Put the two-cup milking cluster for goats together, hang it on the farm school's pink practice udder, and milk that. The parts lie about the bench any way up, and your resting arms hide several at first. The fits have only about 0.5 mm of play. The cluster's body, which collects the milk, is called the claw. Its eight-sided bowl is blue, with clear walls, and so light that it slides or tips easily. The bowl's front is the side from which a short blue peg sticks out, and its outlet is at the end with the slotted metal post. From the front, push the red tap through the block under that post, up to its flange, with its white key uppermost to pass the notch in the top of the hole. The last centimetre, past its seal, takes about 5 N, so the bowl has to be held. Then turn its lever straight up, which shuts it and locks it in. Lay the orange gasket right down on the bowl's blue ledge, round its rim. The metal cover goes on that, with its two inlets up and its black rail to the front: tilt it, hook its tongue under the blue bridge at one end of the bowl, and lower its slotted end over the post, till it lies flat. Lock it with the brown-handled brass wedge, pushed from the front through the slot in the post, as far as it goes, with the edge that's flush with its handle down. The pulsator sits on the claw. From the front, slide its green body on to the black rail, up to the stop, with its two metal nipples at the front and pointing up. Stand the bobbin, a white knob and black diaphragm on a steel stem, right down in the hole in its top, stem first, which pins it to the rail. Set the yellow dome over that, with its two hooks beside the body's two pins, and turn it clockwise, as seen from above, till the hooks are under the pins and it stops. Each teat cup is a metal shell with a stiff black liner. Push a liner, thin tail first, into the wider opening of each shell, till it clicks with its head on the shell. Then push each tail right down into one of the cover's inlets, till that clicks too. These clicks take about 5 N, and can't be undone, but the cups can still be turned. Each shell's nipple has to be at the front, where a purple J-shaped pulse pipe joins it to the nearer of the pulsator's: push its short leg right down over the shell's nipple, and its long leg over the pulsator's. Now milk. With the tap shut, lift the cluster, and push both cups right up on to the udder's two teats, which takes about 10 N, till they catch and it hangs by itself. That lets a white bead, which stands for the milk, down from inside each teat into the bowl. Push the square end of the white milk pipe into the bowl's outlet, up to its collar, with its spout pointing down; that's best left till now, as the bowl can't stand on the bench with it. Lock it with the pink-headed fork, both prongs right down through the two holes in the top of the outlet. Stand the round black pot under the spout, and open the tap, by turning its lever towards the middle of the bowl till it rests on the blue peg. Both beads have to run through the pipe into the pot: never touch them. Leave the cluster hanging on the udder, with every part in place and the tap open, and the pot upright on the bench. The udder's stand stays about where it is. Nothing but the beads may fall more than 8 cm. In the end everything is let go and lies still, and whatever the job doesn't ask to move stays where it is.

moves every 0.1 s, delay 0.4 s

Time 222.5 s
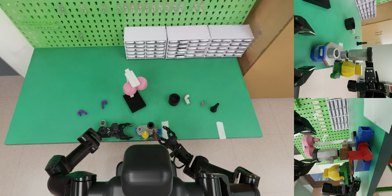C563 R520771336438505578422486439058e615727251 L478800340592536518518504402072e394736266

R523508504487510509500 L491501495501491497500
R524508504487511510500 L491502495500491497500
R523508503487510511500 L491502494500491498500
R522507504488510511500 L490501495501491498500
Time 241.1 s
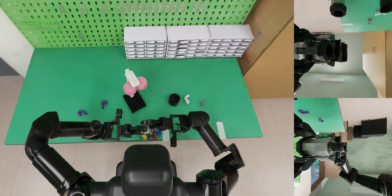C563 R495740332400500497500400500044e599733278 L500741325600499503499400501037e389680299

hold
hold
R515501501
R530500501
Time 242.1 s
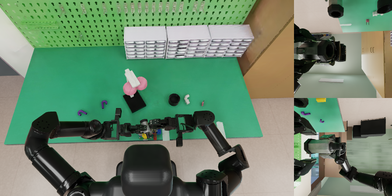C563 R503740332400500496500400500057e603731277 L499741325600502504502400499037e389679298

L479510497507500509490
R499500502494503501500 L479509497507500509490
R497500503487506502500 L473514495509500513490
R497503500489504501500 L478509497507499509490
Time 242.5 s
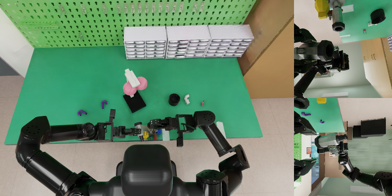C563 R503740332400500496500400500057e603730276 L489748323598518505518402488037e383676291

R492503499489503501500 L478507498507499509490
R487501502486506502500 L472512498510500513490
R489502499489504501500 L478508500507500509490
R489503497488504501500 L478507501507499508490
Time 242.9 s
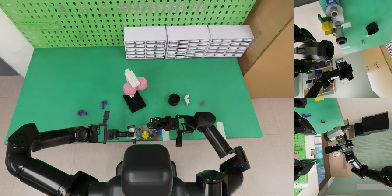C563 R503740334400498502502401510057e604731275 L479753321594533508533408477037e377675281

R487501502485506502500 L470511500510499512490e485521457
R488502498489503502500 L477507501508498508490e488523461
R488502498488504502500 L479504505509498508490
R485500502484506503500 L471509504512499512490
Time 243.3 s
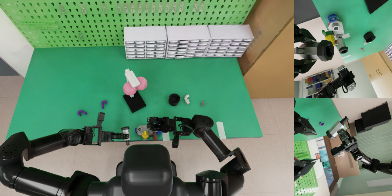C563 R499740335400497509505404527057e604732272 L470758320588546512547418468037e372676270

R487500497489503502500 L484499510510497505490
R487500498489504502500 L480501509510497507490
R485499502484507503500 L473509504512498512490
R481500499482507503507 L471509506514497513490
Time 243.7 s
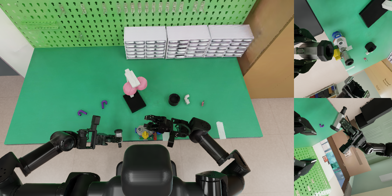C563 R494740336402498518510411544057e604733268 L458764318579559518560431459037e368689253

R480500498482506503507 L474508506514497512490
R480498499482506504505 L479506508515497511490
R480498500482507504500 L484504509516498510490
R480498500482507504500 L491501511516498509490
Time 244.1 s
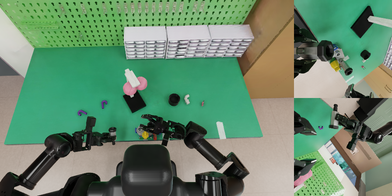C563 R489740338404500527517422560058e603736265 L448766322569566531571449451037e371704238

R480497499482507504500 L496500512516498508490
R480496500482507504500 L503497514517499507490
R479495500482507504500 L508495515518499506490e508512491
R480495501482507504500 L515491518518499504490e508515496
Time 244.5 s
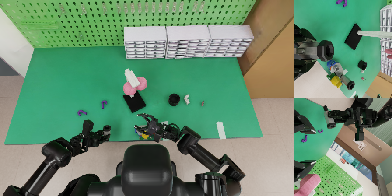C563 R482740339407505537527441576064e599740262 L439768327555567549579475445037e375708227

R480494501483507504500 L519487520519499502490
R482494502484507504500 L523484520518500501490
R483493502486506504500 L522486516515501500490
R487493503490505503500 L518487514512501500490
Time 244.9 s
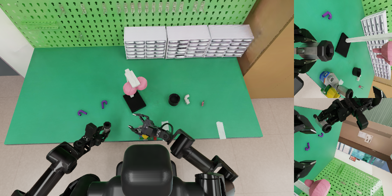C563 R475741340412514545538464586064e592745261 L439766334547558567582499443037e377712223

R489494502492504503500 L514490511509500500490
R492495502494503502500 L512491509508500500490
R493495502495502502500 L510493507507500500490
R494496502496502502500 L507495506505500500490
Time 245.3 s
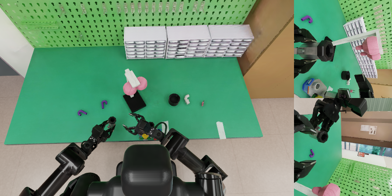C563 R469741340416522549547486587064e582749262 L447760342545541579582515445037e379717225

R495496502497502501500 L506495505504500500490
R496497501497501501500 L505495505504500500490
R496496502498501501500 L505496505504500500490
R497496502498502501500 L505496505503500500490
